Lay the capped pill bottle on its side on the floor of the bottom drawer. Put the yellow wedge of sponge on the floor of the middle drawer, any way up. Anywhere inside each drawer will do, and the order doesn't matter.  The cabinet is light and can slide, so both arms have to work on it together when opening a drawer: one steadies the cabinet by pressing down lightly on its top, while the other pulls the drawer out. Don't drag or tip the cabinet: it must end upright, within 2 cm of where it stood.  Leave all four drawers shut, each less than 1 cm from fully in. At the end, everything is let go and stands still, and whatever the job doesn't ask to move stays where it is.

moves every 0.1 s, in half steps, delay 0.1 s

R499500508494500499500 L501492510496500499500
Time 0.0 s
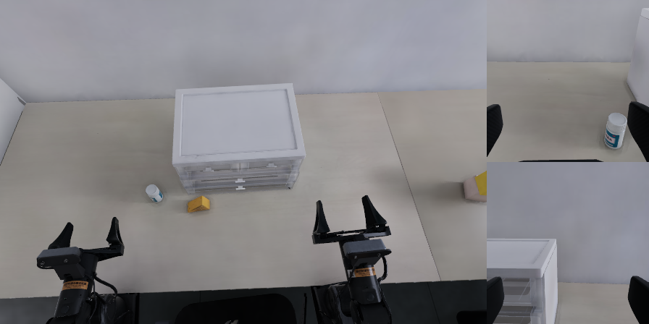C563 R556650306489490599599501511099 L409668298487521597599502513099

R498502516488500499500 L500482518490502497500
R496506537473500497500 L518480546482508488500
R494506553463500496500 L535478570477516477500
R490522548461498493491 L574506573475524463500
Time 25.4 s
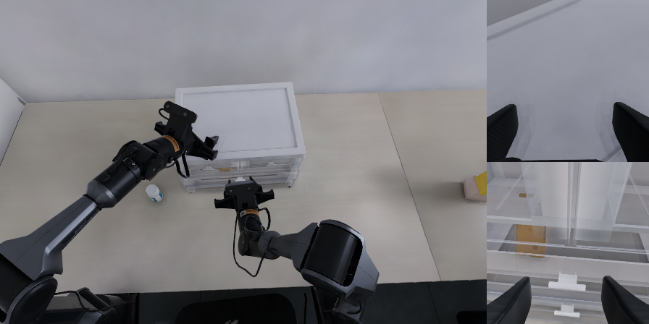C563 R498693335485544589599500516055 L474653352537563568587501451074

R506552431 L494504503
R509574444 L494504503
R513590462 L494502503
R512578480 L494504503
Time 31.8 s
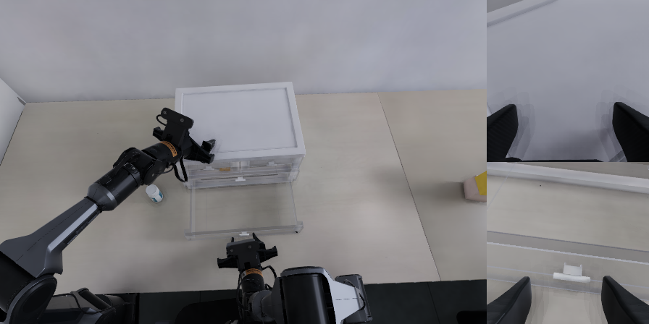C563 R501712297487559580598496519055 L469656353536561571589501454074

L346466481542474497500
L349514470545486506500
L358542463544498515500
L392580455533516522500
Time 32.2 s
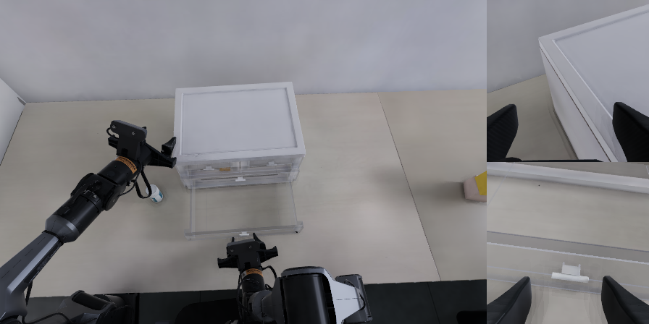C563 R501712297487559580598496518055 L443653349525543587594510468074

L421604447519530526500
L452624439502540520500
L468640437489544511500
L475648433478544499500
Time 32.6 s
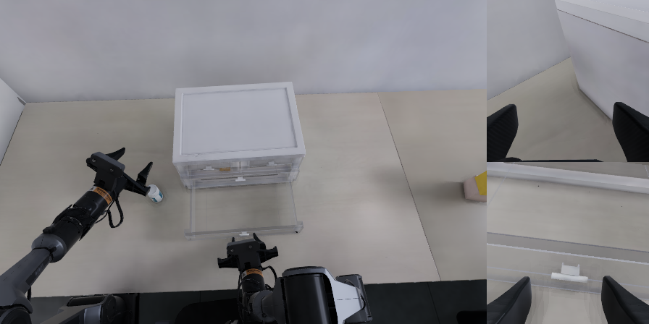C563 R501711297488559580598496518055 L427671341531538587587525458074

L479648428472542489500
L481630430473536481500
L485614431477532475500
L491582445483524478500
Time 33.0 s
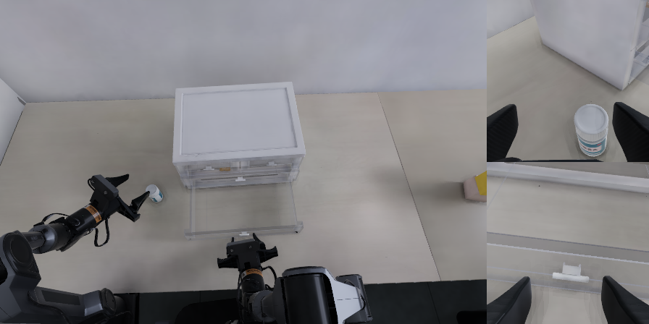C563 R501711297487559579598497518055 L422694330550547572578511439074

L495558458490518481500
L496530480497510490500
L497514492500506496500
L500504500
